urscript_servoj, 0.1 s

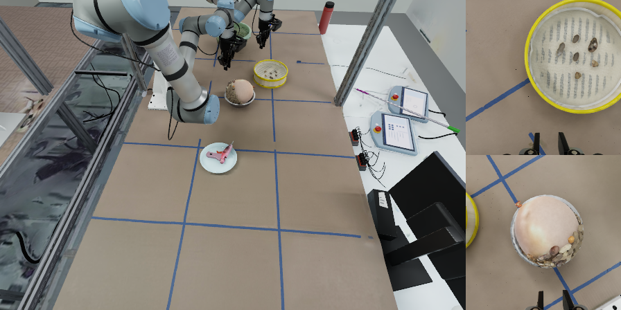R joints 22 -37 107 -119 105 105, 322 8 211, 0 0 -100, -51 -86 0, 27. L joints -51 -115 -102 -87 -123 -17, 524 331 154, 0 0 -100, -55 -84 0, 26. Camera 422 -1139 995, -3 58 -82, 100 6 0
servoj([0.3861, -0.6426, 1.8690, -2.0760, 1.8266, 1.8286]) # right
rq_move(176) # right
servoj([-0.8871, -2.0057, -1.7811, -1.5219, -2.1531, -0.2967]) # left
rq_move(180) # left

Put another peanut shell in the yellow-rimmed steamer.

rq_move(175) # right
servoj([-0.9343, -1.8515, -2.0051, -1.4251, -2.1794, -0.4459]) # left
rq_move(178) # left
